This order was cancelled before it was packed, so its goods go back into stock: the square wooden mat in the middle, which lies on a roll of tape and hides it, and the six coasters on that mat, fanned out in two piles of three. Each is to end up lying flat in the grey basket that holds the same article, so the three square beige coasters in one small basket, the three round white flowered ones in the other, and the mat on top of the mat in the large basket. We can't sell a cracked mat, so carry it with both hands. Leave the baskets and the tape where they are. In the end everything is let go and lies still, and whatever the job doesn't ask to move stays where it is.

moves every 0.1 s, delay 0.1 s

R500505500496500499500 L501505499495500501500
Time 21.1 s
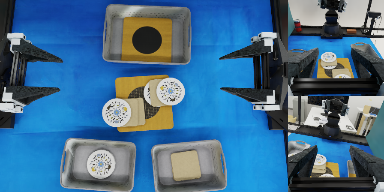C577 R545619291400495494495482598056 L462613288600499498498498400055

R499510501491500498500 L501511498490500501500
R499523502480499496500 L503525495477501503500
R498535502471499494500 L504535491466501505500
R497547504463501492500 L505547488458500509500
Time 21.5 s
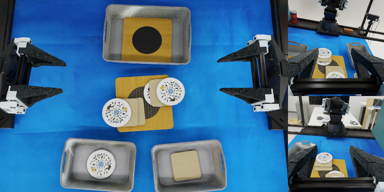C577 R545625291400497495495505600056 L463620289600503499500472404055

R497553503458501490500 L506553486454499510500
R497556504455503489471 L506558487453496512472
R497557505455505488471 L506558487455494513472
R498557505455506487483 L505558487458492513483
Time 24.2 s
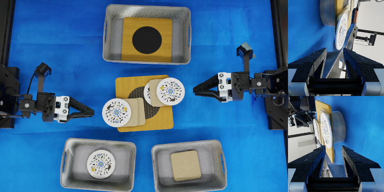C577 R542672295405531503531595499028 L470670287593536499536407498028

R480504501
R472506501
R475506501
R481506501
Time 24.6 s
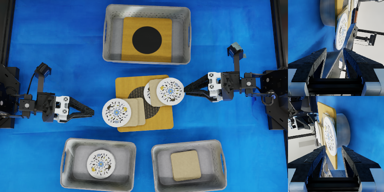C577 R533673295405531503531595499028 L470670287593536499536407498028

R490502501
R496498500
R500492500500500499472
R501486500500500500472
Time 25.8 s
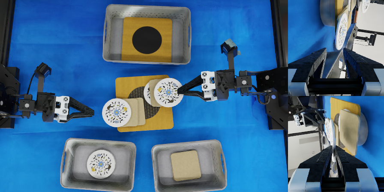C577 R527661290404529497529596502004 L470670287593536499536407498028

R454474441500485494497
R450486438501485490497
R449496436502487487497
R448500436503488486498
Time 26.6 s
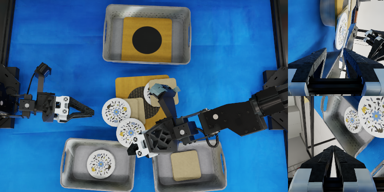C577 R491656250421555473553583517000 L470670287593536499536407498028

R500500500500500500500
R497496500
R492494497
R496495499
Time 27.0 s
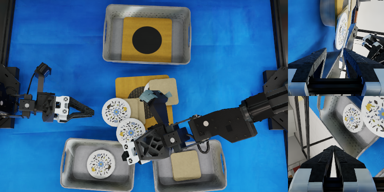C577 R492658250422556473554583517000 L470670287593536499536407498028

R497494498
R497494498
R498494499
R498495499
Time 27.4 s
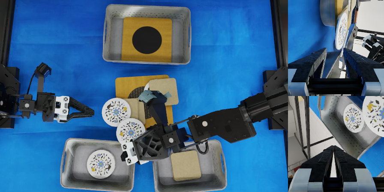C577 R491657250422556473553583517000 L470670287593536499536407498028

R499497500
R499497500
R500498500
R500497500
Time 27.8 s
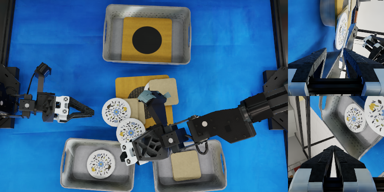C577 R491657250421556473553583517000 L470670287593536499536407498028

R502498500500499502500
R504498500
R515498500500497505500
R526500500500496507500
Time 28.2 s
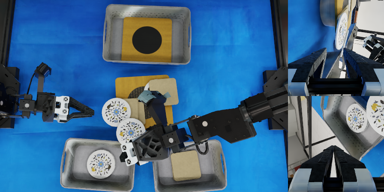C577 R492656250420554473551584518000 L470670287593536499536407498028

R536500510500496510500 L501500498501501500500
R544500520499497511500 L502500495502502501500
R548501541499502510527 L505500488504506502500
R548502559499506509527 L508499482505509502500
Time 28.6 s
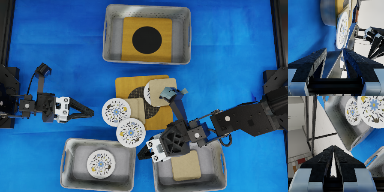C577 R506655254415542468538591519008 L471670285593537498537407495028

R548503572499511509519 L512498477506511502500
R549505577499514509500 L514499474507512502500
R549510576499516508500 L517499475507511502500
R548516573499516507500 L519498478505509501500
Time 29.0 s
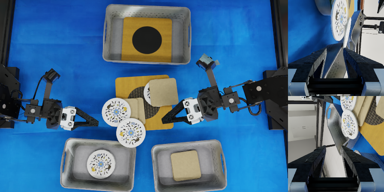C577 R522655279406530482528595513027 L475670277591541489538410482028

R540528558498513502500 L522498484503506501500
R532537543496511499500 L523498488501504500500
R521545523495506495500 L521500493
R514548510494502493500 L519500497
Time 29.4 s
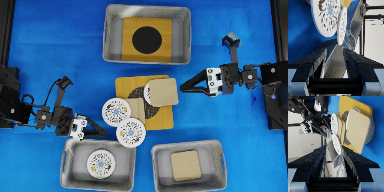C577 R532663296404526494525596507027 L482670271590541484537410477028

R510539503494500493500 L513500500
R509530501495500495500 L509500501
R508519501497500496500 L506501502
R508513501498501496500 L505501503
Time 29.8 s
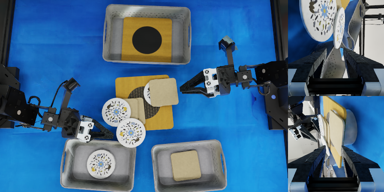C577 R533671296405529491528596503027 L485670270590542484538410477028

R507509502499501497500 L504500502
R507509502498501497500 L504500502
R507509502498502497500 L503500503
R507509502499502497500 L503500502
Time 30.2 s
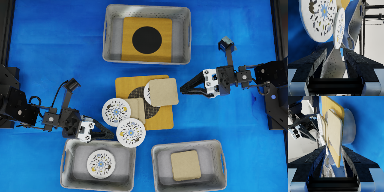C577 R533671296405529491529596503027 L485670270590542484538410477028

R506507502499501497500 L503499502
R504505501 L502500501
R503503500
R502502500
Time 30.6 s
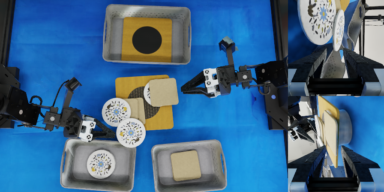C577 R534673296405531491531595502027 L486670271590541485537410477028

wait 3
L501500500
L503501499
L507501498
L510501497
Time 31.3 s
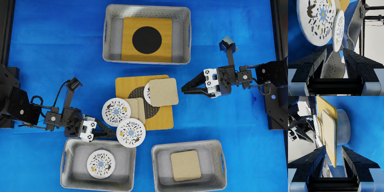C577 R534673296405531491531595502027 L487670271590541485538410477028

L512501497
L512501496
L509501497
L507500498
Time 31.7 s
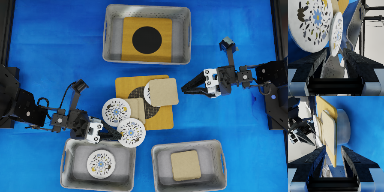C577 R534673296405531491531595502027 L491670269590542485538410477028

L504499499
L502498499
L500496500500500500472
L500495500500500500472
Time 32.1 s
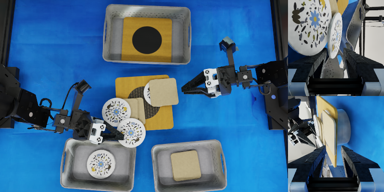C577 R534673296405531491531595502027 L492671269589542485538411477015

L501493500500500499485
L500493500
L500494501
L500494501
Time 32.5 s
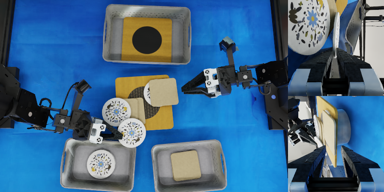C577 R534673296405531491531595502027 L492670269589542485538411476004

L500486501
L500478503
L499465503500498499497
L498458502500497500497
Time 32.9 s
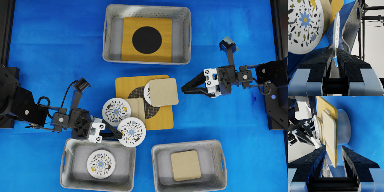C577 R534673296405531491531595502027 L492664270589543486539411476004

L489464491498500506497
L482472478497503512497
L469485461494510518497
L460492450490514522497
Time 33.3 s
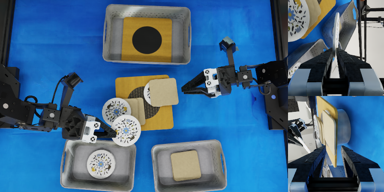C577 R534673296405531491531595502027 L487656266582554484550417475004

L459504452487515526497
L464511459486514527497
L478508473489509518497
L487512480486505518497
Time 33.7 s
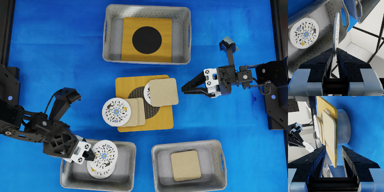C577 R534673296405531491531595502027 L475661252559572464567431473003

L493519486484502520497
L496516492487500517497
L499510496490499511497
L501503496494499505497
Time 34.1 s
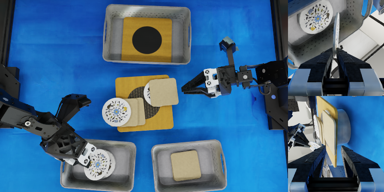C577 R534673296405531491531595502027 L473669250544577453579442480003

L501500497497499503497
L502498497
L501498497
L501498497
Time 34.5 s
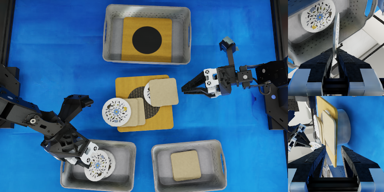C577 R534673296405531491531595502027 L473669250543577452580443481003

L501499498
L501499498
hold
hold
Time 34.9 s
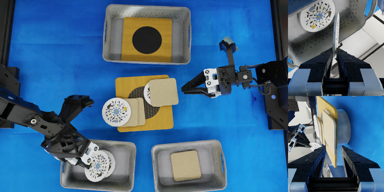C577 R534673296405531491531595502027 L474669249542577452581444482003

hold
hold
L500503500
L499507501
L500516502
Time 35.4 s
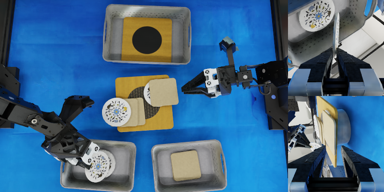C577 R534673296405531491531595502027 L474669249543576451581443482003

L499523504
L498522505
L497518506
L496512505500499501524
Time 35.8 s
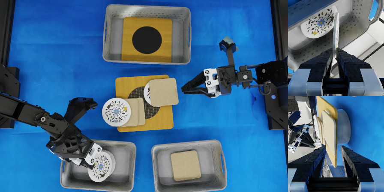C577 R534673296405531491531595502027 L475675249543575451580442482004

L496507504500499501524
L496505504500499501517
L495505504
L495505504
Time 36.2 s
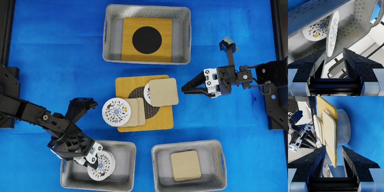C577 R534673296405531491531595502027 L475676249544575451580442483026

L496504503
L497503502
L494499502
L492497503
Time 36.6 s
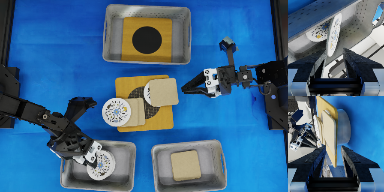C577 R534673296405531491531595502027 L474677250543576451580443482026

L491486502502500497500
L492477502504499493500
L496467509509495486500
L499462515513492480500
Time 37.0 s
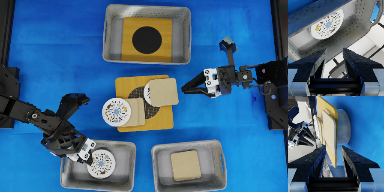C577 R534673296405531491531595502027 L471671253549575457577439482026

L503469530516486476500
L505479543517481474500
L507489553515479473500
L509491557514481470500
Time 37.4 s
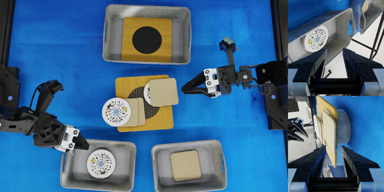C577 R534673296405531491531595502027 L471661268575564486563423488026

L508499551510486473500
L506507546507489477500
L504518532501495484500
L503525520496499488500
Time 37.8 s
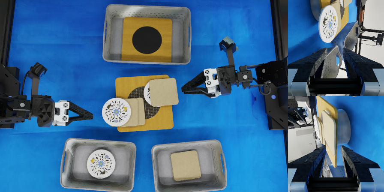C577 R534673296405531491531595502027 L471663286591541505542409492026

L501523508494502493500
L499519501494504496500
L499510497496503498500
L499504498
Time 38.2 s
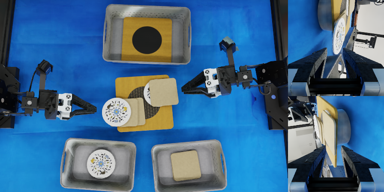C577 R534673296405531491531595502027 L472670289593536501536407498026

L498501498
L498500499
L498500498
hold
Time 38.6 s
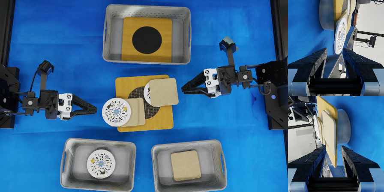C577 R534673296405531491531595502027 L472670289593536500536407498026

hold
hold
hold
hold
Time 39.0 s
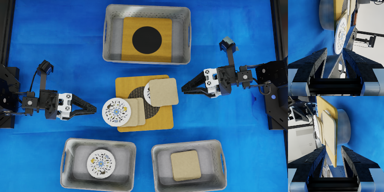C577 R534673296405531491531595502027 L471670289594535500535407498026

R499502500 L504500499
R499504501 L509501500
R492506501 L518503500
R486507502501499500500 L527503501
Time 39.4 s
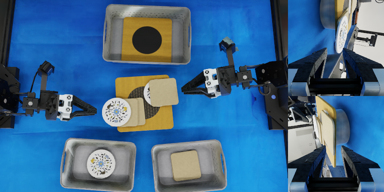C577 R534675296406532491532595501027 L473671288593536499536407498026

R480504502 L526502503
R477501500 L521501502
R482499499 L513497502
R488499498 L508493502
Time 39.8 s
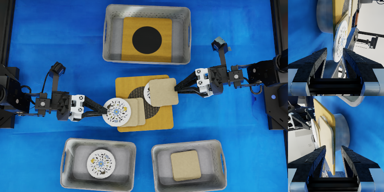C577 R528676297406532491532595502027 L479673288593537499537407498026

R493496499 L504488502501500499474
R495493499 L504481502500500498474
R496487499500500502473 L503482503500499498486
R497483498500499502473 L503486503501499499495
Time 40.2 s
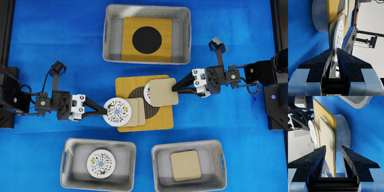C577 R528675297406533492533594502014 L480669287593536499536407498004

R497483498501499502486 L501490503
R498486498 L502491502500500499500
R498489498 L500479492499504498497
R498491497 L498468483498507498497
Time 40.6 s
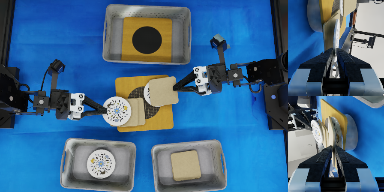C577 R528671297406532492532595502004 L480666287593537498537407498004

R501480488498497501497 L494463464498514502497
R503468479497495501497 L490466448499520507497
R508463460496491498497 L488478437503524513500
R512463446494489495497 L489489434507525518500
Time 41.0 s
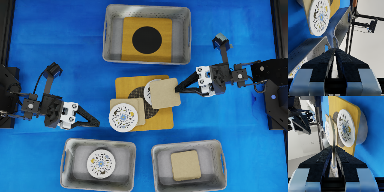C577 R528662291406532487532595499004 L477657272587545479544411492000

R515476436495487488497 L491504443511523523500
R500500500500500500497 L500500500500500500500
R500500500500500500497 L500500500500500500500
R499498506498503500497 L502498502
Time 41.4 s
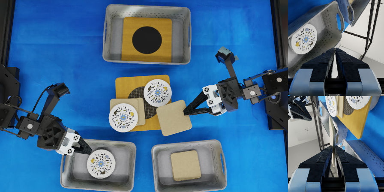C577 R531658283409536480537593497004 L475659261577557471554418481000

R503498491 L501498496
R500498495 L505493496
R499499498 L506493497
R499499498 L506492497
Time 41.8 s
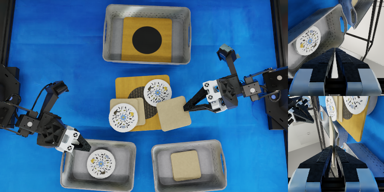C577 R532658281410537478539592496004 L474661261575560471557420480000

R499499498 L506492497
R499499499 L504494498
R499499499 L503496499
L502497499
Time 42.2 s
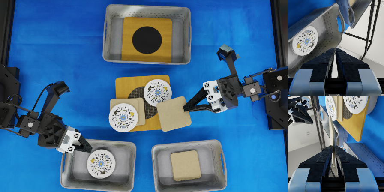C577 R532658281410537478539592496004 L475659260575559471555419480000

R499499499 L501498500
hold
R498499500
hold
R498498500
R500497497500499499497 L504501502500499502500
R501495493499499498497 L508501503501498505500
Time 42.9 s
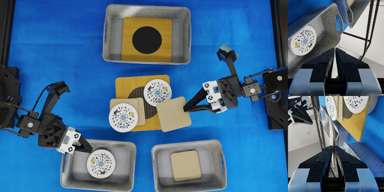C577 R532658280410538478539592497004 L475658260575559470555419480000

R505493479499496494497 L519502508502495512500
R508492466498494491497 L527505513502492518500
R512495449500491486497 L536507519504489524500
R515497439502490484497 L541507521505488528500
